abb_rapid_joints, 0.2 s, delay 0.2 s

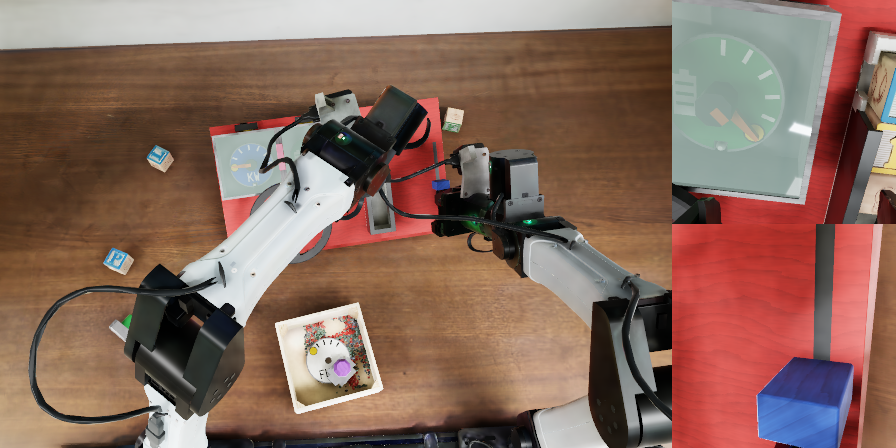R joints 5 95 45 -2 -19 4, 388 -159 60, 55 38 -74, 26 -92 -28, 0. L joints -40 115 103 -57 -23 -48, 406 3 163, 49 9 -86, 25 -97 5, 57. Camera 34 36 895, 36 -2 -93, -4 -100 1
T_ROB_R: MoveAbsJ [5.1,94.9,44.8,-2.1,-19.2,4.4], vmax, fine, tool0;
T_ROB_R: g_MoveTo 0.0;
T_ROB_L: MoveAbsJ [-39.7,114.7,103.4,-57.2,-22.9,-48.3], vmax, fine, tool0;
T_ROB_L: g_MoveTo 56.8;

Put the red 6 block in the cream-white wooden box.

T_ROB_L: MoveAbsJ [-42.2,121.2,112.3,-54.4,-27.3,-41.9], vmax, fine, tool0;
T_ROB_L: g_MoveTo 58.2;
